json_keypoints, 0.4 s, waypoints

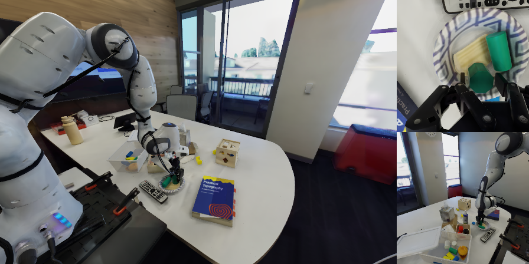R 458 -106 46, 0 0 -100, 20 98 0, 52. Camera -7 -537 643, 78 45 -43, 50 -87 -1
{"arm": {"points": [458.2, -106.7, 166.0, 451.1, -141.8, 45.9, 465.3, -70.8, 46.1]}}

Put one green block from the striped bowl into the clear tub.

{"arm": {"points": [459.5, -105.5, 164.8, 451.1, -140.9, 44.8, 468.0, -69.7, 44.9]}}
